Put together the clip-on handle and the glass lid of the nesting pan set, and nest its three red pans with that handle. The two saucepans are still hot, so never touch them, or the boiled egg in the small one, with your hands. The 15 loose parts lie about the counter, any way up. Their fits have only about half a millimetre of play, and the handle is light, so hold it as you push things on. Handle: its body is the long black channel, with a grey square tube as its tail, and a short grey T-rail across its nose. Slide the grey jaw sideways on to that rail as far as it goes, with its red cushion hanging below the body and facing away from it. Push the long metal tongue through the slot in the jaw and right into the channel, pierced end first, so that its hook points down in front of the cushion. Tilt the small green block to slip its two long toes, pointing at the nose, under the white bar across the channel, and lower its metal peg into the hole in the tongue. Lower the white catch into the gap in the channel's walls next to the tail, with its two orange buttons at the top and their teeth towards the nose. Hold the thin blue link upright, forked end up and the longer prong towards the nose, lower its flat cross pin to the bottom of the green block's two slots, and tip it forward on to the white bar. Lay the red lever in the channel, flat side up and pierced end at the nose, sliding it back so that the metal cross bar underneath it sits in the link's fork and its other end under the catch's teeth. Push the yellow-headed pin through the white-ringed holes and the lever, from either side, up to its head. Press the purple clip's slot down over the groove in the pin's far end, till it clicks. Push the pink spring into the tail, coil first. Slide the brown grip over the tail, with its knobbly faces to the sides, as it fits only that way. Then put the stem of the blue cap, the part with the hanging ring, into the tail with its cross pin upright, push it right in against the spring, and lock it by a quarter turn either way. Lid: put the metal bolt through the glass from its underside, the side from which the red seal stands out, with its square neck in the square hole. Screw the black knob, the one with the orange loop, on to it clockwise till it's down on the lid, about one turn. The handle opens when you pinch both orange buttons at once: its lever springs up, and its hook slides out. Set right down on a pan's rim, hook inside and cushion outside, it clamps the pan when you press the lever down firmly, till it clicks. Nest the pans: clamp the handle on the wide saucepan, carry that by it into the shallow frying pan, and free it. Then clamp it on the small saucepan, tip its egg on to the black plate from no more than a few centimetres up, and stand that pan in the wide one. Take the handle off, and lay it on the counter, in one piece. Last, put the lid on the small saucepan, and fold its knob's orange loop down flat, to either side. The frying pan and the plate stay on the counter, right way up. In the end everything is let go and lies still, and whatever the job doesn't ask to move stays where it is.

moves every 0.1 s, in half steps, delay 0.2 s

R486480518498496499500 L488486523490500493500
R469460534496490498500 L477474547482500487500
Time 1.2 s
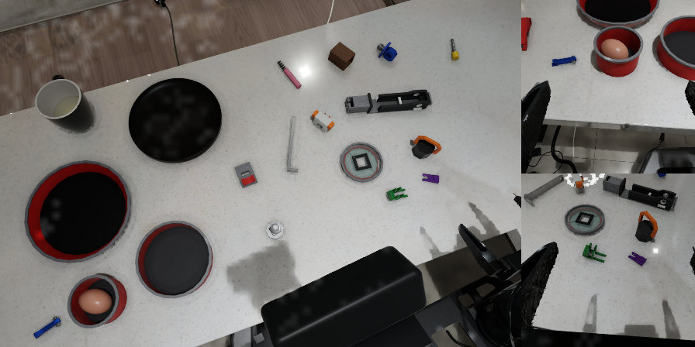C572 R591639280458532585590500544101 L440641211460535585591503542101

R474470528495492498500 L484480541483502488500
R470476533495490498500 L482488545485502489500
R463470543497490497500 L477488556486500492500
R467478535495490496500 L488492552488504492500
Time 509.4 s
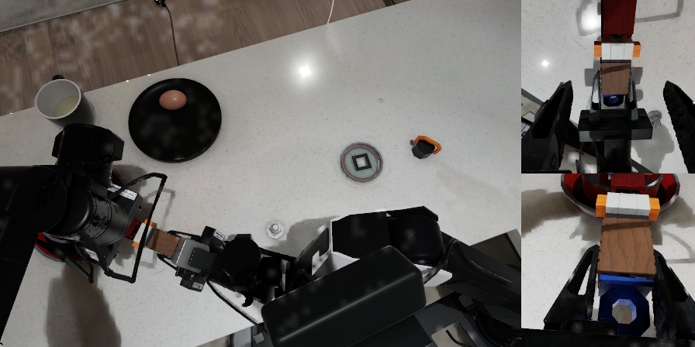C572 R458661270411528535536499593036 L449641272496600504536498593067

R501508503 L498514505
R502506501 L498510504
R502506501 L499506502
R502506501
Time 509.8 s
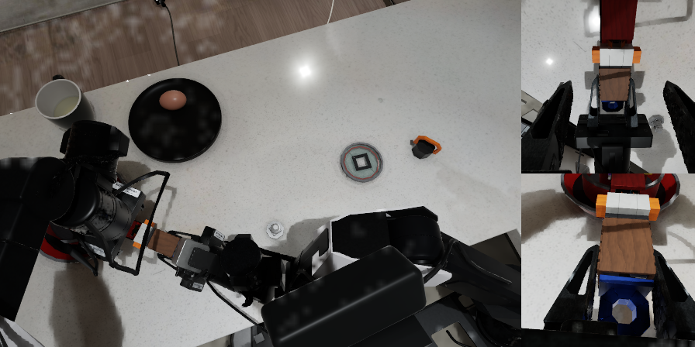C572 R458661270411528535536499593036 L449643273496600501536500593067

R502506501
R500504500
hold
hold
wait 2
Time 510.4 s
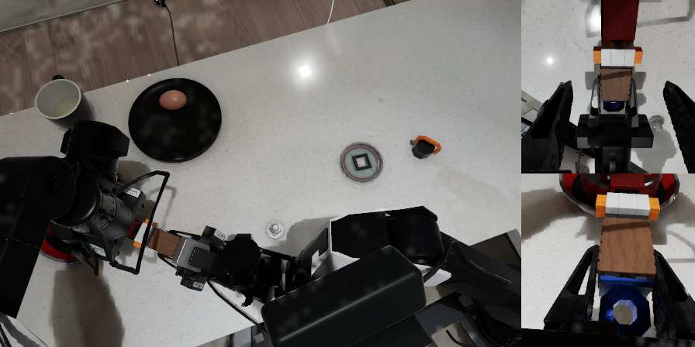C572 R458661270411529535536499593036 L449643273496600501536501593067

R501498498
R499492497
R499490497
R499488497
R499490497
R499490497
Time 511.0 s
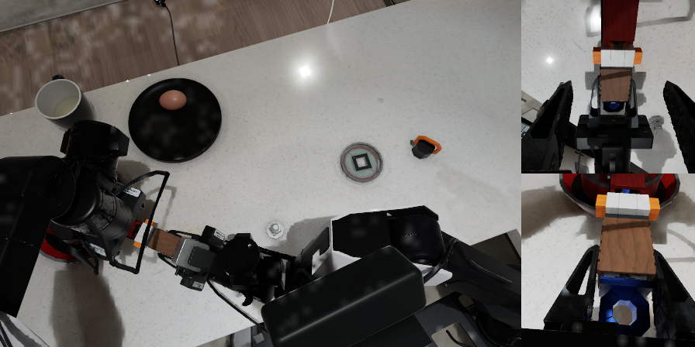C572 R458661270411529535536499593036 L449643273496600501536501593067

R500492496
R500492496
R500492496
R500492496
R499494497
R499496497
hold
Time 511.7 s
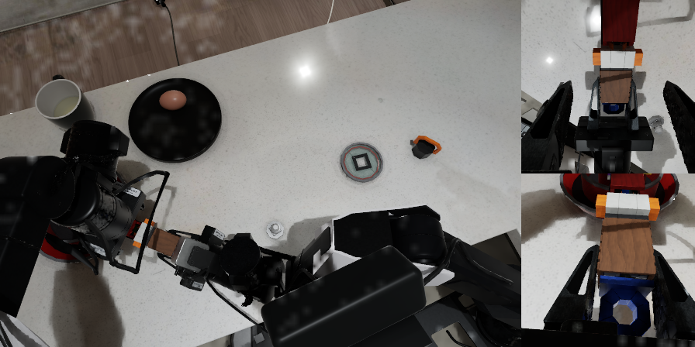C572 R458660270411529535536499593036 L449643273496600501536500593067

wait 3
L502520501499502497500
L502538501
L499532497499500497500
L500528496
L500524500502502496500
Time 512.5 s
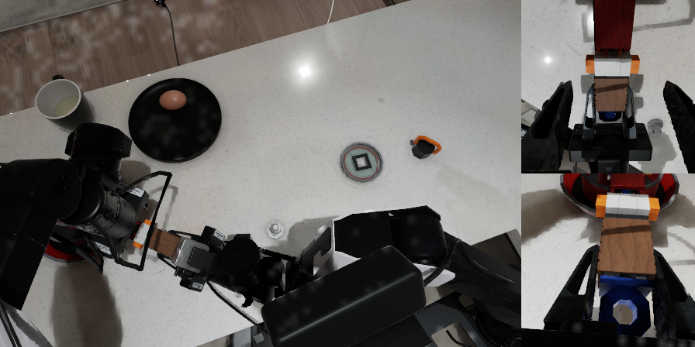C572 R458660270411529535536499593036 L450649274498600501536500593067

L501526498
L499520497
L502514496
L501514498
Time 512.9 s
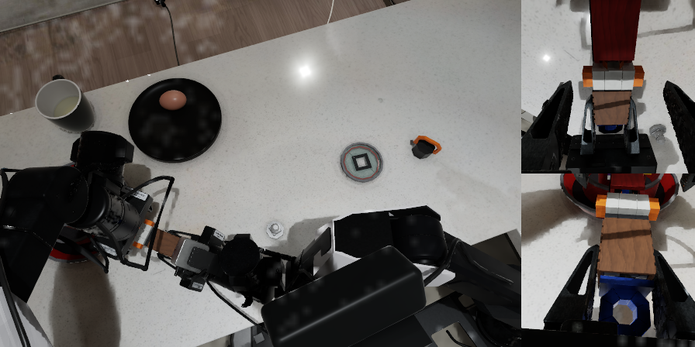C572 R458660270411529535536499593036 L450653274499600501537499593067

L501514498
L499508497
L499508497498500499465
L499512497498500499465
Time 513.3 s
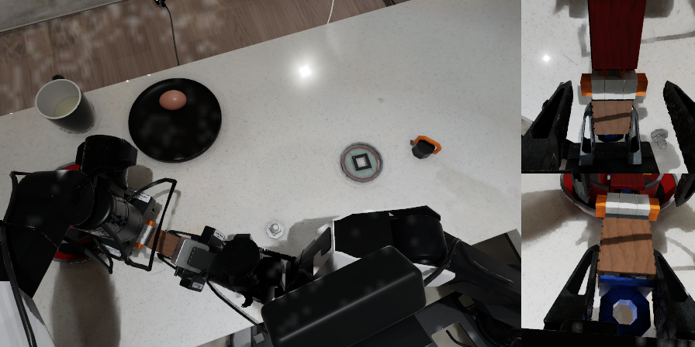C572 R458660270411529535536499593036 L450656274499600501537499593067

L498512499500500500477
L500508500500500500492
R498496499 L500506500500500500493
R498496499 L500506500500500500493
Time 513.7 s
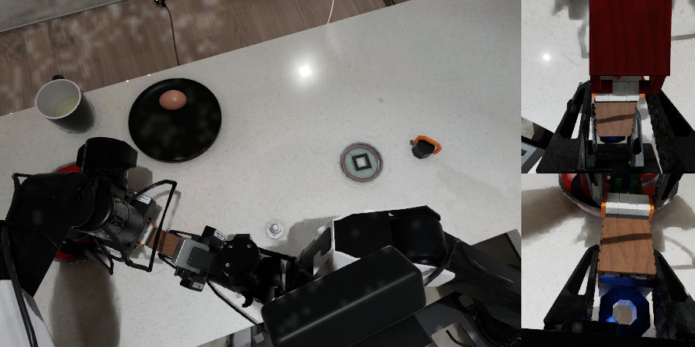C572 R458661270411530535537499593036 L450657274500600501537499593040

R498496499 L499506502
R498496499 L499506502
L500506500
L500506500
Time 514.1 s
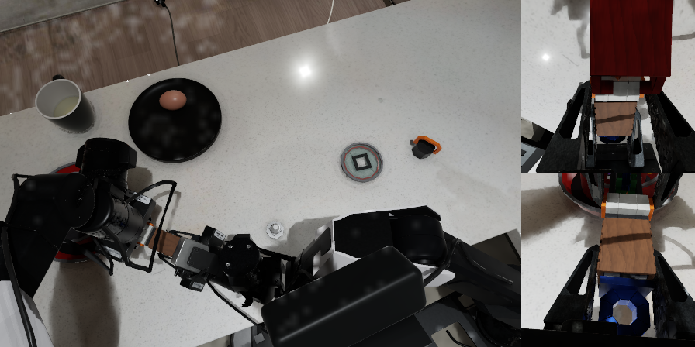C572 R458661270411530535537499593036 L450657274500600502537498593040

R498496499
R498496499
R498496499
R500496500
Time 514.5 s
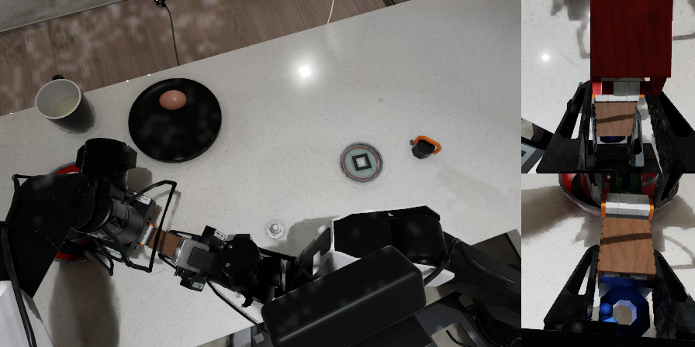C572 R458661270411530535536499593036 L450657274500600502537498593040

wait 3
L500504500499500502527
L500504500499500502527
L501502498498502499518
R504514502 L501496498
R504520502499500493490 L498494499
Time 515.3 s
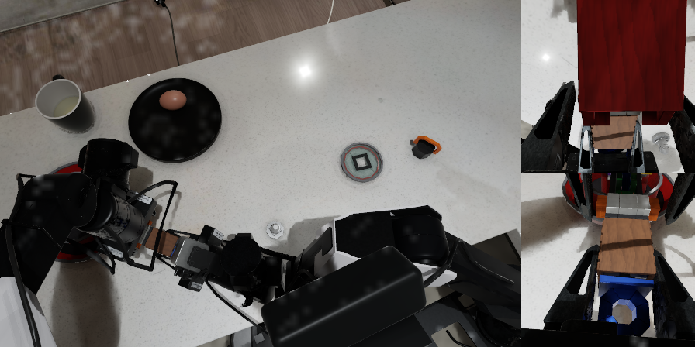C572 R458657270410526535536500593036 L450658274500600501537499593066

R504518502 L498496499
R503512503 L500496500
R502508505
R501504503
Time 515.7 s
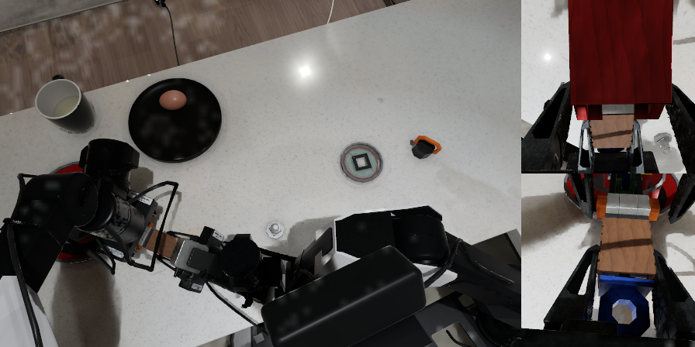C572 R458659269410529534535499594036 L450658273500600500537500593066

L501484503
L502472501
L503456503
L502444501
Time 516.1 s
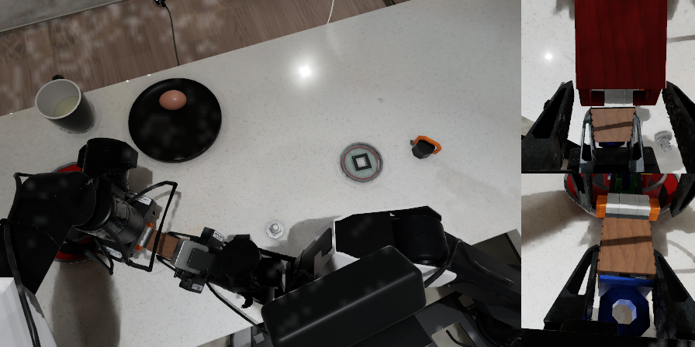C572 R458660269410529534535500594036 L449656273500600500537500593066

L503436503
L503434503
L504460506
L504490506
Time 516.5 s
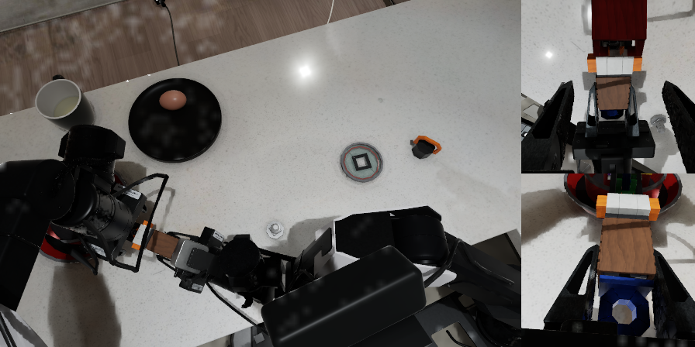C572 R458660269411529534535500594036 L449643273500600500537500593066

L504504502
L504506500
L504504502
L504504502
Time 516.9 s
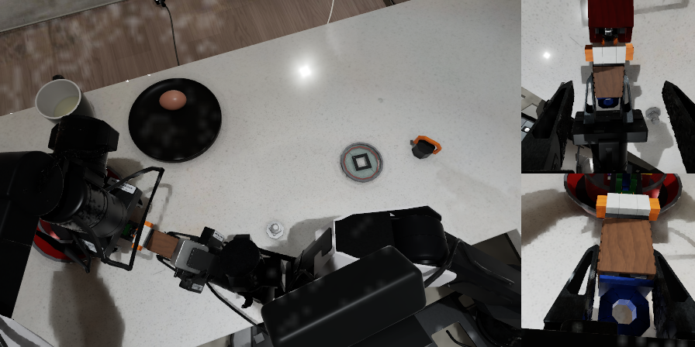C572 R458660269411529534535500594036 L449641274500600502537498593066

L503504499
hold
hold
hold
hold
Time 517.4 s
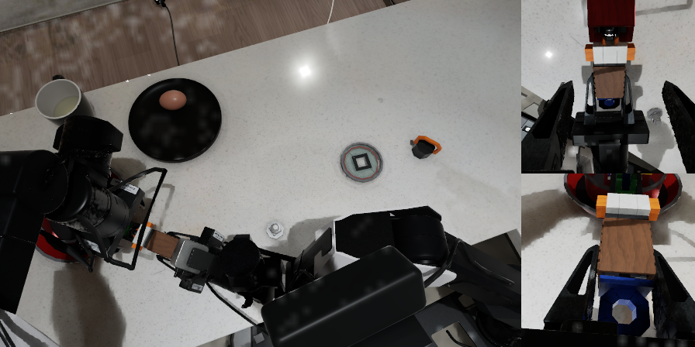C572 R458660269411529534535500594036 L450642273500600501537499593066

R503498499 L499486502506500501500
R503496497 L500474500511500500500
R508496497 L500466500514500502500
R510494498 L498464499513500501500
R510494498 L501468498513500501500
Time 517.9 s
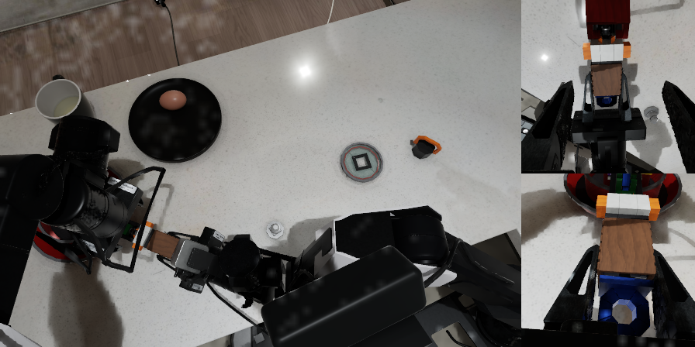C572 R458660269411530534535499594036 L450638274499600507537494593066

R510494498 L500470500513500501500
R506486496 L501466498513500499500
R502478496 L500466500512500499500
R500472496 L500468500511500500500
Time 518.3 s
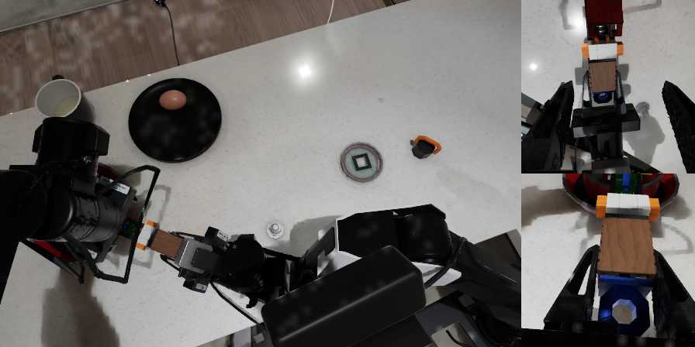C572 R460659269411530534536499593036 L450632274499599515537487592066

R498468495 L500468500513500501500
R498462495 L500478500509500500500
R498456495 L500488500
R495456496501496503490 L501500498
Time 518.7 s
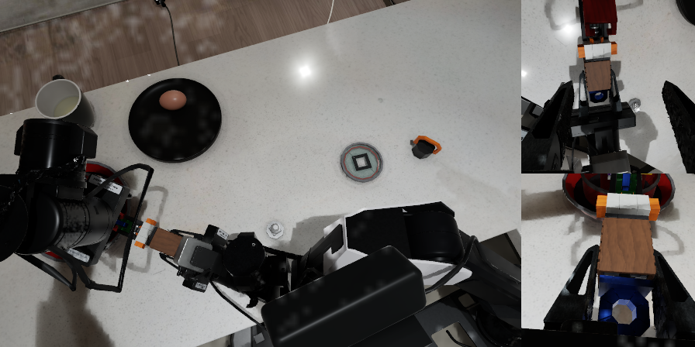C572 R460655270411530534536499593036 L449626274499597522537480591066

R492458499501492503490 L500504500
R479478497504478500490
R468496494506466496490
R470514499505462494490
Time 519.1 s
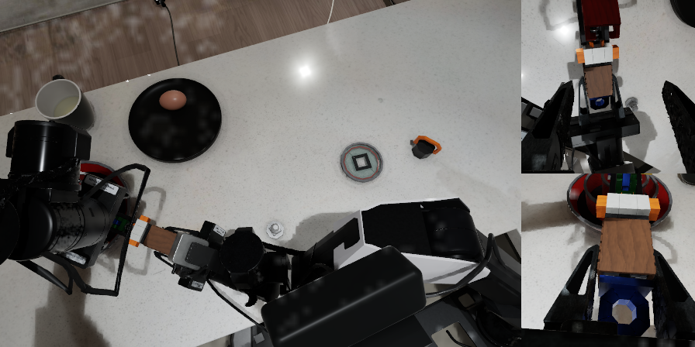C572 R458649268409530528529499596036 L449626274499597523537479591066

R472522503504464495490
R479528504503464497490
R484530502503462499490
R490536502500462500490
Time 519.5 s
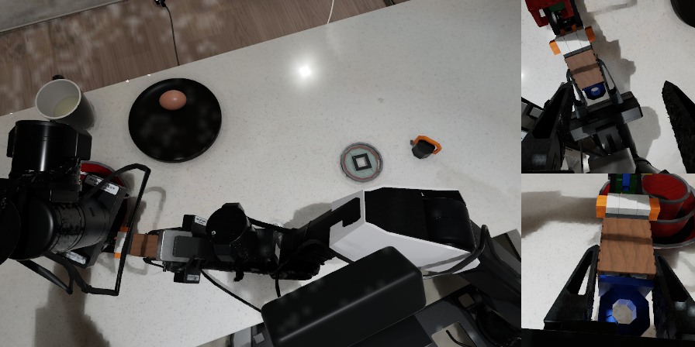C572 R453652267405532503502496600036 L449626274499597522537480591066

R495538506500464500490
R501538507499464502490
R506538507497462503490
R513542510493462506490
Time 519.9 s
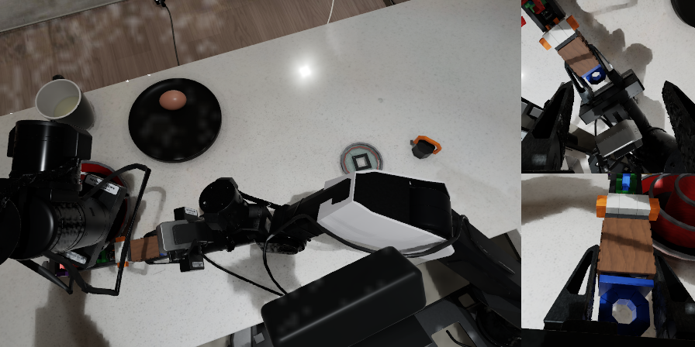C572 R452659267408531477475497597036 L449626274499597522537480591066

R518544513492464507490
R524550515492468507490
R525550513492472507490
R522540510493478506490
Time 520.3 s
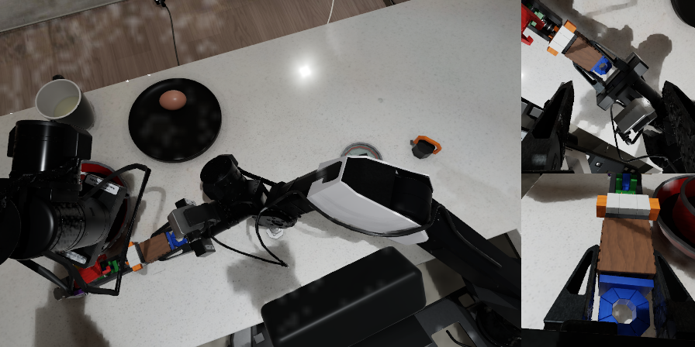C572 R455665268415524453452499588036 L449626274499597522537480591066

R513536506495488502490
R506530501497494501490
R504526495499494502490
R504520495
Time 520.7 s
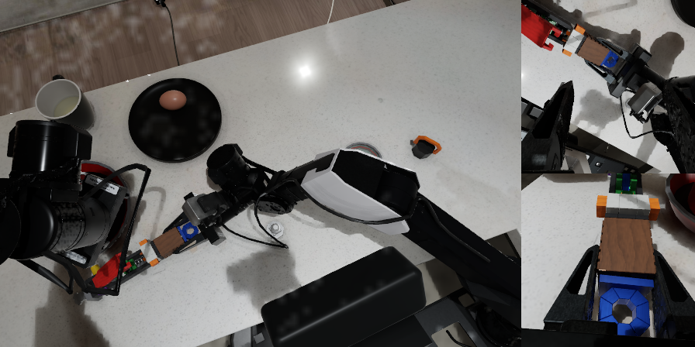C572 R457672271419520445444501583036 L449626274499597522537480591066

R503518497
R503520497
R504522495
R504522495
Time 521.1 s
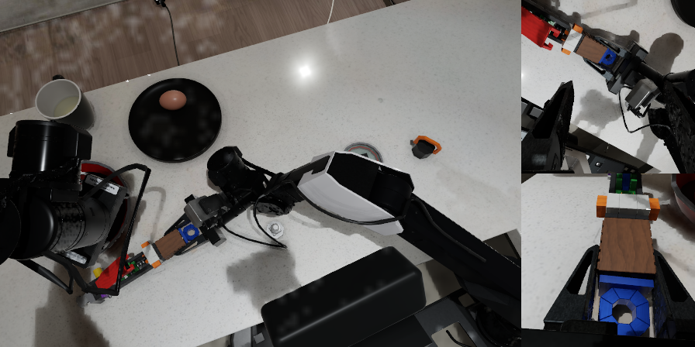C572 R457674271419519444443500582036 L449626274499597522537480591066

R505524494
R505522494
R505518494
R507516494
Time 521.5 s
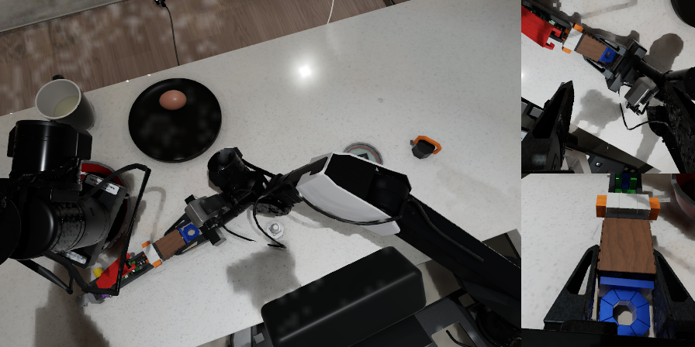C572 R457675271419518444443499582036 L450626274499597522537480591066

R507516494
R507516494
R504514495
R503510497
R503510497
R503510497
R503508499
R503508499
R503508499
R503506499
R503506499
R501506498
R501506498
R503506499
R501506498
R501504498
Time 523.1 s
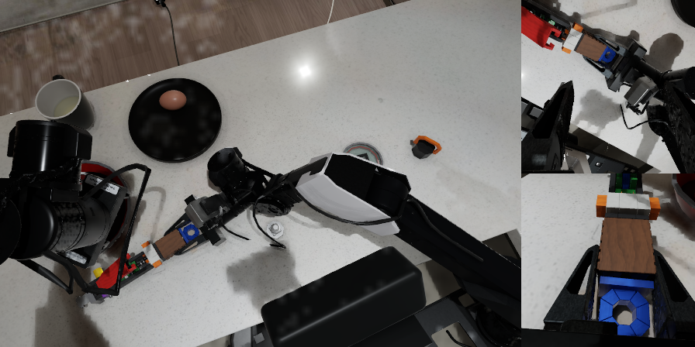C572 R457675271419518444443498582036 L450626274499597522537480591066

R501504498
R501504498498500499523
R501504498498500499523
R501504498498500499519
R497494501
R497494501
R497494501
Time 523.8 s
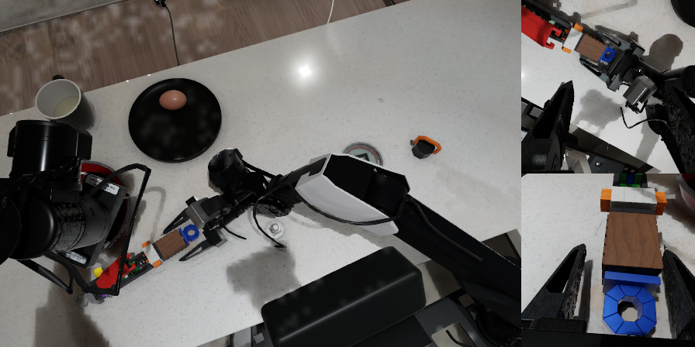C572 R458676270420518443442500581057 L450626274499597522537480591066

R499494502
R497494501
R497494501
R505492504
R509490509
R519486517
R524484524
R519484526
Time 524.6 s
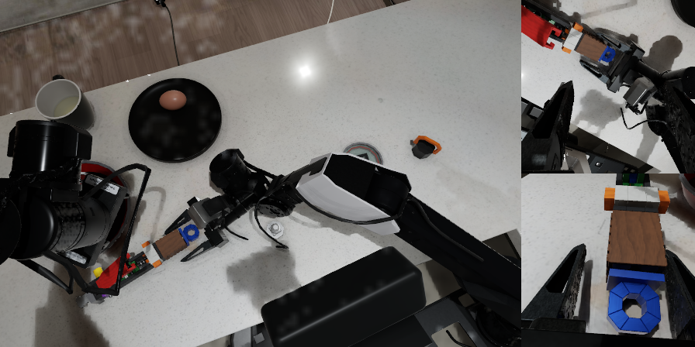C572 R459676270420518442442501581057 L450626274499597522537480591066

R515482524
R513482521505502504500
R511480520505502504500
R509480519
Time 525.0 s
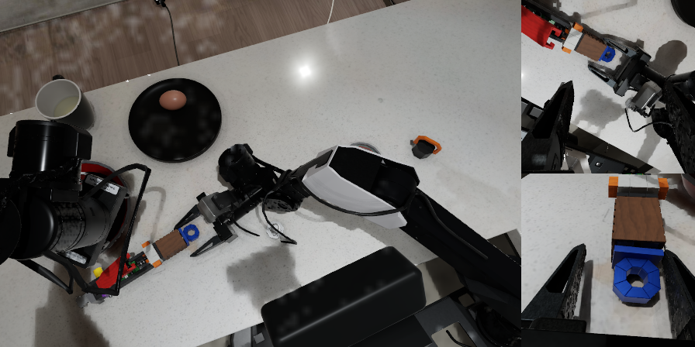C572 R464676273420519442442502581057 L450626274499597522537480591066

R509478519502502505500
R508476521504500506500
R508476521504500506500
R502476516504502506500
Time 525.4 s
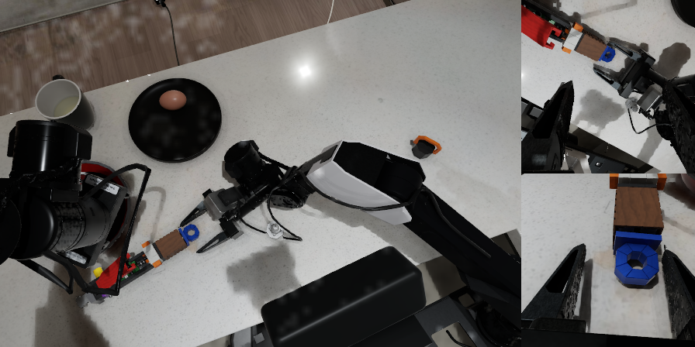C572 R466677274421520443442502581057 L450626274499597522537480591066

R497476512503502508500
R494476508503502508500
R494476508503502508500
R494478508504500506500
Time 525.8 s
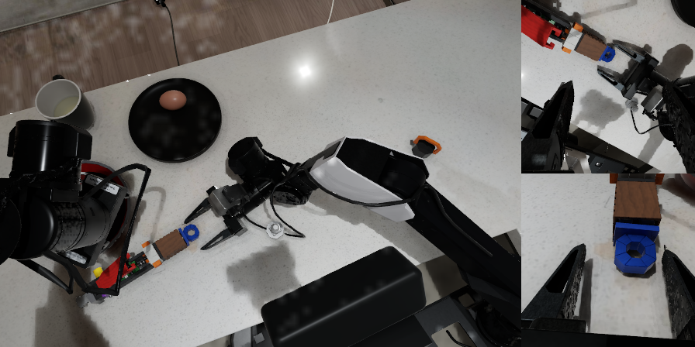C572 R467677275420520443442502581057 L450626274499597522537480591066

R494476508504500506500
R494482508
R493484506
R497488503
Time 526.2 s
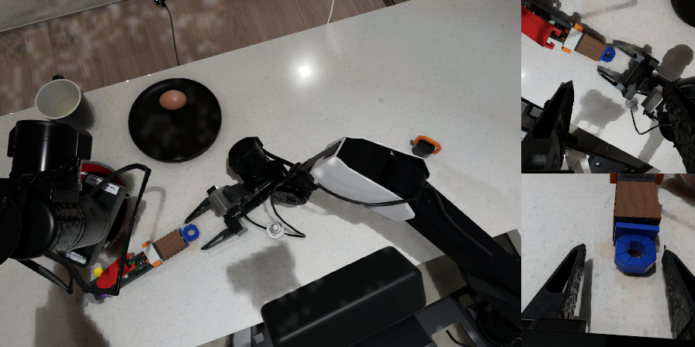C572 R468676276420520443442502581057 L450626274499597522537480591066

R497492501
hold
hold
hold
